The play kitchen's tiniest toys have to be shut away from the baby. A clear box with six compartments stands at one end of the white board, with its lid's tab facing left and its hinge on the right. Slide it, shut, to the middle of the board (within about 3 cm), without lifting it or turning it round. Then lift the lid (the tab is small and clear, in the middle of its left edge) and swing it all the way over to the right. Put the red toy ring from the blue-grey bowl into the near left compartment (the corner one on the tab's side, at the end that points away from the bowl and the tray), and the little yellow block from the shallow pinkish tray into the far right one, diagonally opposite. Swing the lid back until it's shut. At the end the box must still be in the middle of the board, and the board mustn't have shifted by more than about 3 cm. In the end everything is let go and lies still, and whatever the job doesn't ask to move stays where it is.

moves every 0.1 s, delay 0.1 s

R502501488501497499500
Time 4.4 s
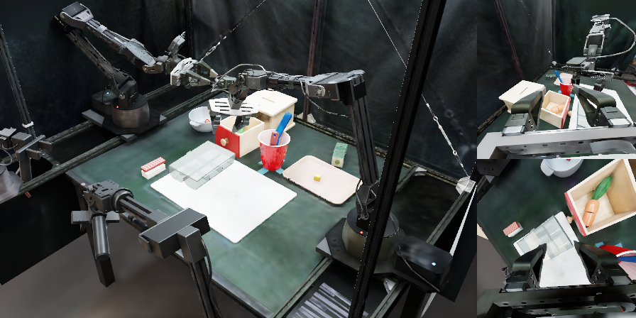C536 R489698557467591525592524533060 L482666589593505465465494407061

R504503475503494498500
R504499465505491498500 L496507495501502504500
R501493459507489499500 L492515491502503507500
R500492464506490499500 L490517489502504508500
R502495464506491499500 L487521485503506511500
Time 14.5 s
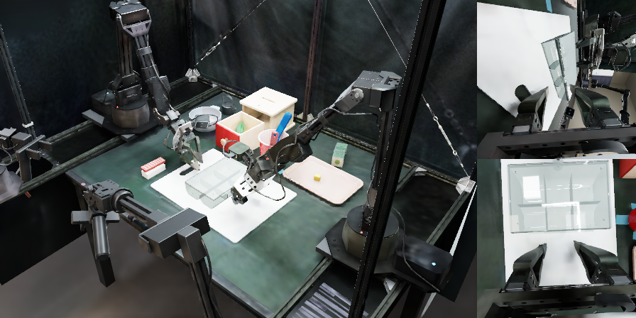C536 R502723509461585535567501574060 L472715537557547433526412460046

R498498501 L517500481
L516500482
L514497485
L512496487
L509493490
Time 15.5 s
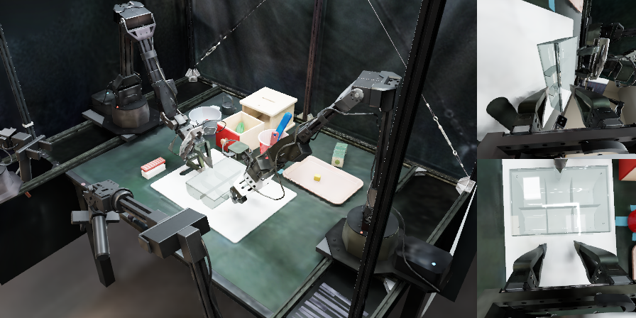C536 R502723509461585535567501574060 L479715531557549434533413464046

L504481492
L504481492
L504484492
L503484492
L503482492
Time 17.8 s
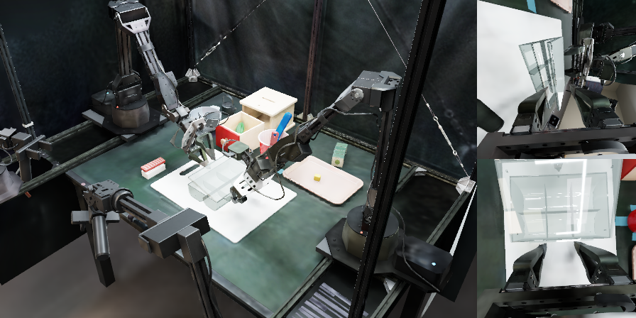C536 R502723509461585535567501574060 L482705527558547433530412465046

L512480490
L513480490
L513480491
R506492495500500500489 L514477490
R511484490500500500489 L515475489500498501500
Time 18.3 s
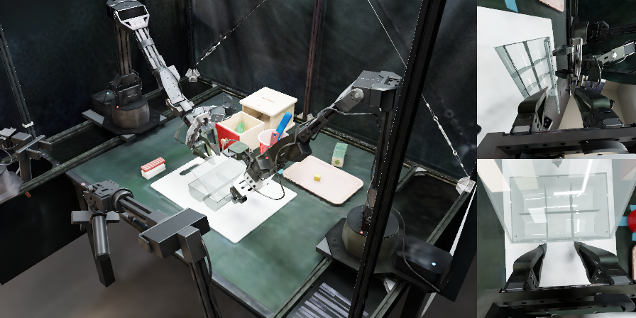C536 R502722509460585535567500574058 L485698522557547433530412464046

R517478485500501500480 L518474488
R519477481499501500485 L520473486
R520474479499497500479 L521475485
R520472480499494501485 L523478483
R518469481499492503479 L524486483
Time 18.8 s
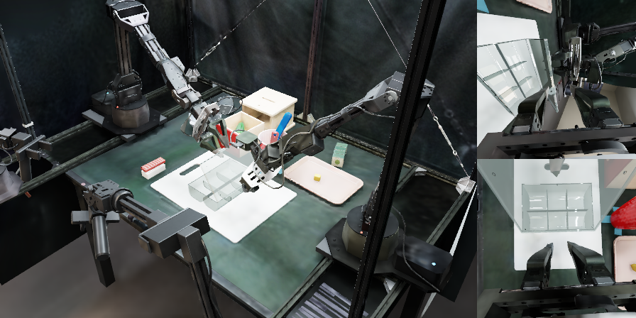C536 R507710505458583536565499576027 L492687515558547433531412465046

R517467484499491505486 L525491484500498500500
R514478488498494503493 L520496489
R513482491498496503490 L522498488
R512482489498494502491 L526499484
R509489492498496502500 L528500483
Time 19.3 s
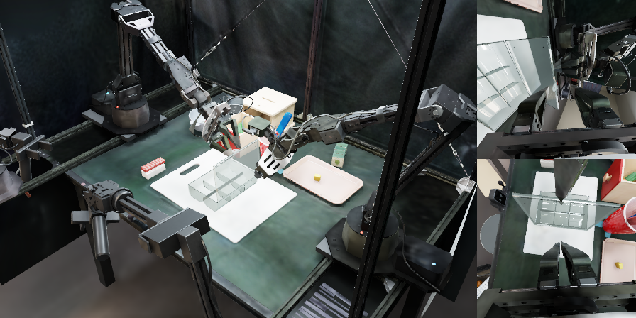C536 R513694499448580531552501586000 L501682506559546434531411465046

R506499495 L527502483
R508512491497500498500 L519502491
R513520485497499495500 L512501498
R517527481497498495500 L500498512503501500500
R519531479497497496500 L491496523507503499500
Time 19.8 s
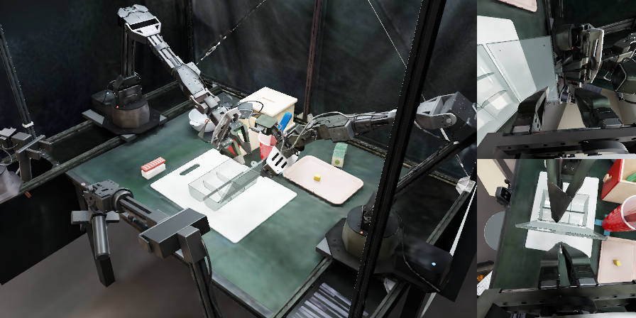C536 R517696496448580528550502586000 L506683502559547435529412463046

R517534481498497498500 L484494533509504498500
R515536483498498498500 L480492538509504498500
R513534485 L481494537508503499500
R512538486498498498500 L481497538510504499500
R512543487 L481500540512506499500
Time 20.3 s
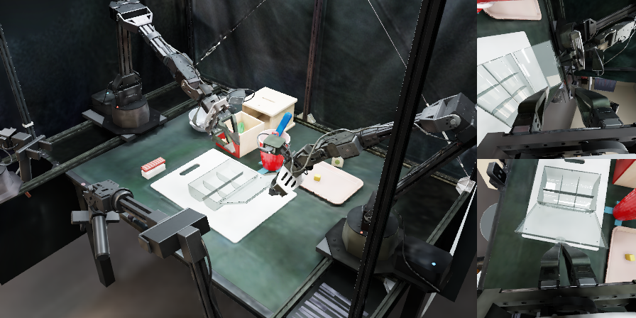C536 R522708491447581527548503588000 L497681514556554437521418447046

R509535490 L487501531509505499500
R508534492 L488503533510506500500
R507538493 L486506537513508501500
R506530493 L491506529510505502500
R511520491499499497500 L491507531510506502500
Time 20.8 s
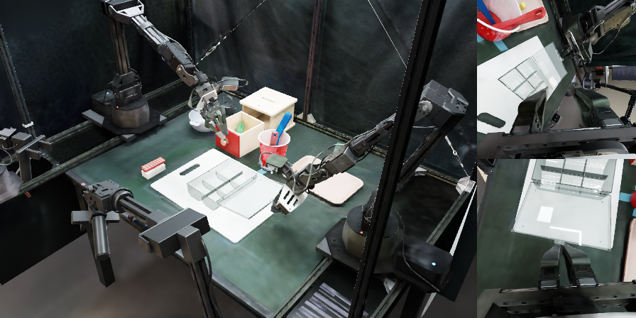C536 R523720489447581526548503588000 L492681526550563441512427433046

R515514488498499496500 L487509536513508502500
R513512489498499496500 L490507531510506502500
R514509488498499496500 L489509532510506502500
R518507486497499496500 L486511536513509501500
R516507487497499496500 L490509530510506501500
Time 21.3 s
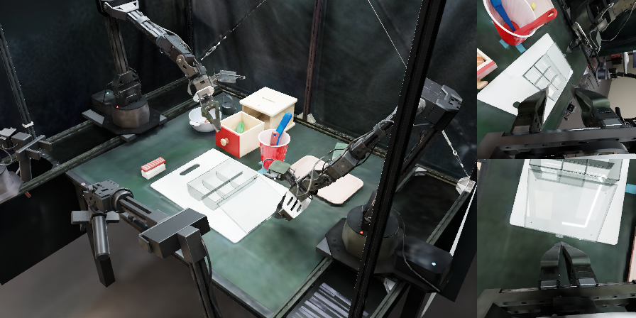C536 R526723487448582525547503588000 L486682538543572446502439421046

R519497491496501493500 L490509533511506502500
R523488495494503489500 L487511537514508502500
R519489498495503490500 L490510531511506502500
R516490504495507492514 L489510532512507501500
R516492508494511492507 L486510537514509501500
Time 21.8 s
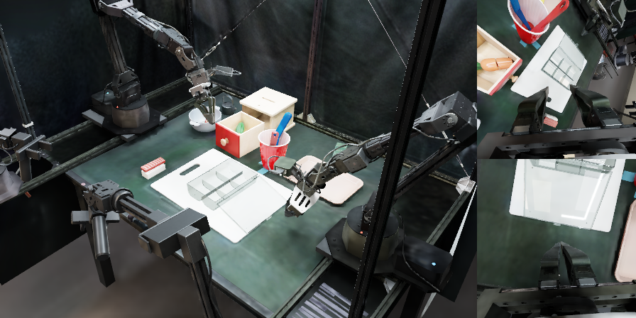C536 R534718485458588521550503587003 L481684551536581454490455411046

R512494508495510494500 L489509531511506501500
R511497510495513495500 L488510532511506502500
R511498512495517495505 L486512536514508502500
R510499510496514496505 L489511530511506502500
R511500511496514495509 L488511532512507502500
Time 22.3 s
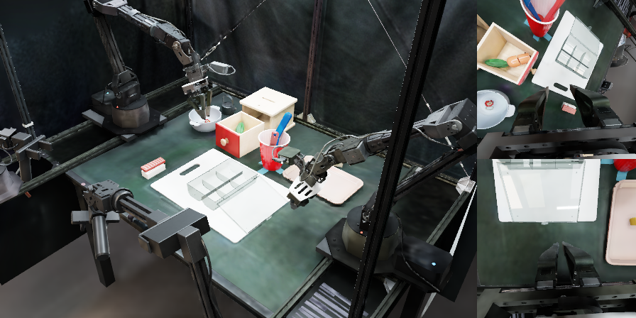C536 R539715490468592524567505574009 L476686564531588465477471407046

R512500514495517495507 L486512537514509502500
R510501511495513496500 L489511531511506502500
R511501513495514496507 L490512532512506502500
R512500514494518496506 L489514537514508502500
R509501511495514496500 L491513530511505502500
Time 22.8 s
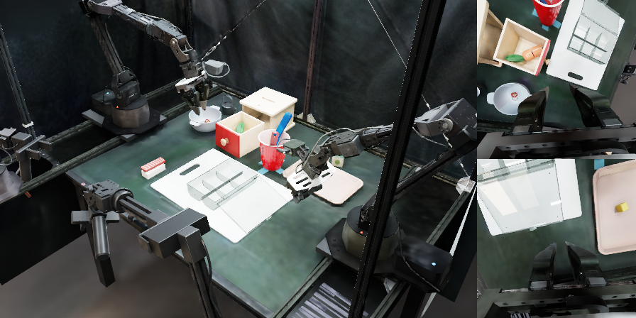C536 R543714495476594524581505559019 L472688575528593476464486408046

R510501512495514496507 L493515532510504504500
R511500514494517495507 L493518536512506505500
R510501511495514496500 L495516530509504504500
R509502511496513496506 L497518531507502506500
R510502513495515496506 L497521535506501509500
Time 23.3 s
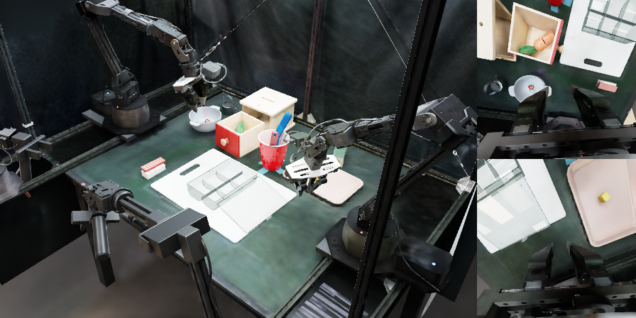C536 R547713500486596523592504539028 L470692587524596487454499411046

R509501512495514496500 L497521533505499510500
R510502513495515496507 L499523533504499510500
R510503514495516496507 L501526534504500511500
R510503512495514496500 L501524530504499510500
R512503518495514497500 L502525531504499510500
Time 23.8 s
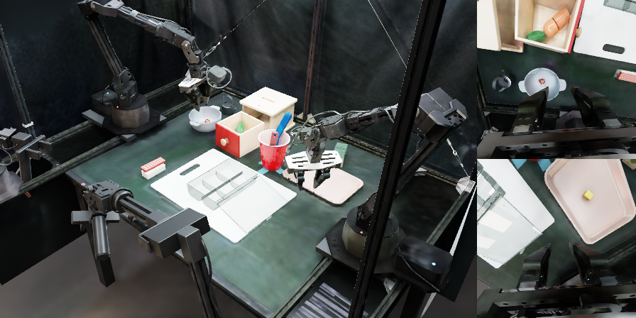C536 R551713506494598519598502518039 L471699600514599493450501413046

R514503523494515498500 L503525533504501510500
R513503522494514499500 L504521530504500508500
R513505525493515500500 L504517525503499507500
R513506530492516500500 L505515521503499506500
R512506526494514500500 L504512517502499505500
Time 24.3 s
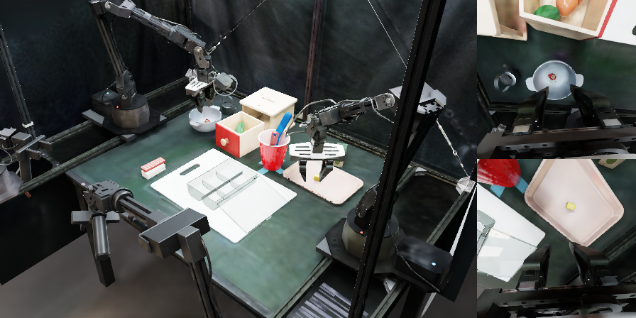C536 R556713516499599513600501496039 L472707611503600499447501415046

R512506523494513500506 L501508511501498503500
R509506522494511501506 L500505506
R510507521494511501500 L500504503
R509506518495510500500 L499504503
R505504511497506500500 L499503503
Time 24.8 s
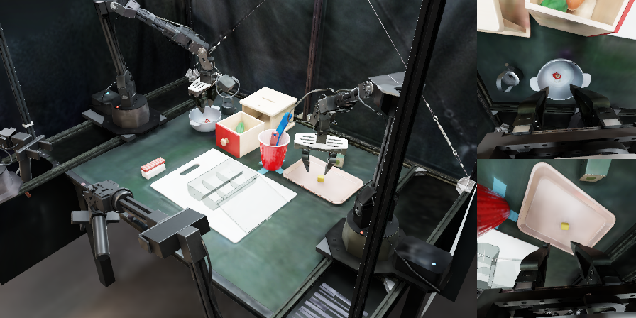C536 R561715527500600506598501478044 L473708614501600500446501416046

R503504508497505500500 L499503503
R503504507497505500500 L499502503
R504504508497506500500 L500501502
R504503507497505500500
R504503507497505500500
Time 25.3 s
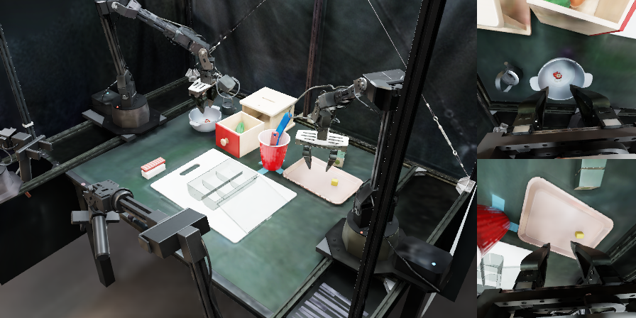C536 R562716531500600503596501472044 L473709615500600500448500415046

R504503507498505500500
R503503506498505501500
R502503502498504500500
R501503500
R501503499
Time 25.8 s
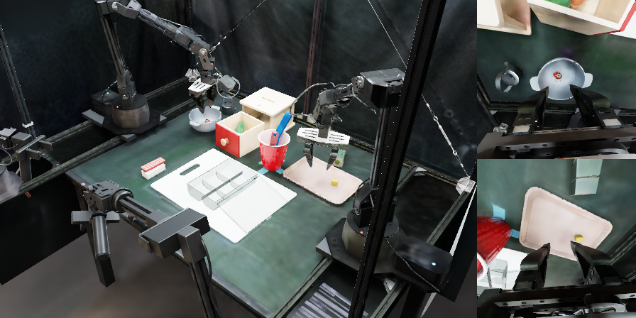C536 R564716534500600501594501467044 L473709615500600500448500415046

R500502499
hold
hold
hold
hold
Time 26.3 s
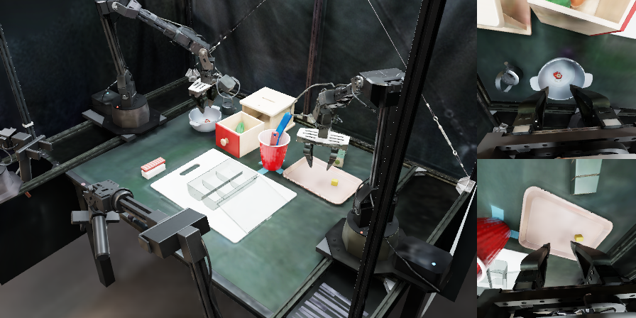C536 R564717533500600500594500466044 L473709615500600500448500415046

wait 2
R509503494 L499510501502499499495
R519505488 L498520502505497497495
R528508481 L496526502506497497495
R531508477 L495527500506499498500
R524509481 L495522499504501499500
R516511486500501501500 L494519499
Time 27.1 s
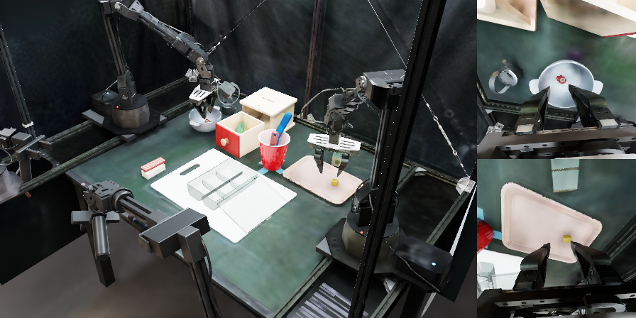C536 R573720528500600500594500465044 L473717616505600507453508412040

R508513490 L495516499
R504514492 L495515498
R501515494 L495515498
R501517494 L496515498
R501512494 L495511498
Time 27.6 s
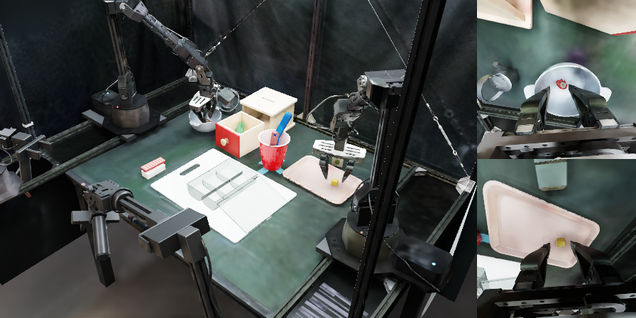C536 R575724527500600501594501465044 L473722617505600507453509412040

R501508493 L495507498
R501505493 L495504498
R501504493 L495503498
R501504493 L495503498
R501504493 L495503498
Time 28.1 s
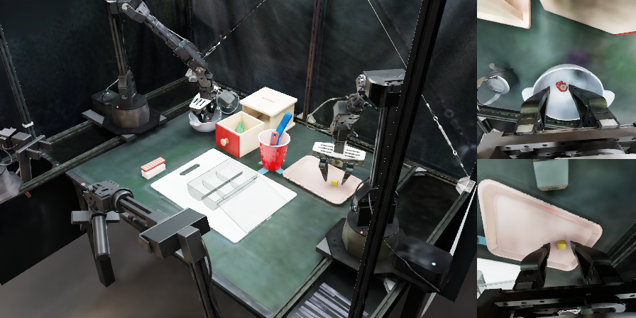C536 R575726527500600501594501465044 L473724617505600507453509412040

R501503495499500500460 L496503498500501501460
R501502497499501500460 L498502499500501501460
R500501498500500500470 L498501500500500501474
R500500499500500500482 L498501500500500501478
R500500499500500500482 L499501500500500500478
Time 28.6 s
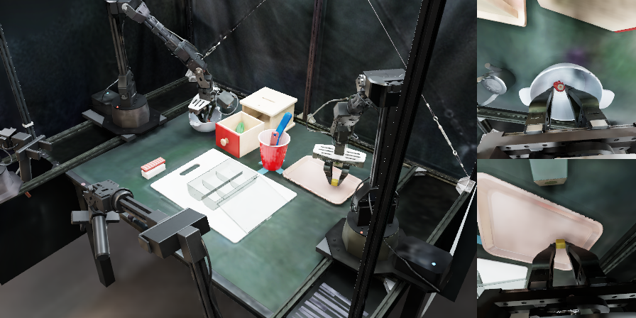C536 R575726526499600500594501465019 L472724616504600508452509413023

R500500499500500500482 L499501500500500500478
R500492499 L500489500
R500483500 L500478500
R500472500 L501462499
R500464504 L505451499
R500466507 L507454499
R500470508 L507461499
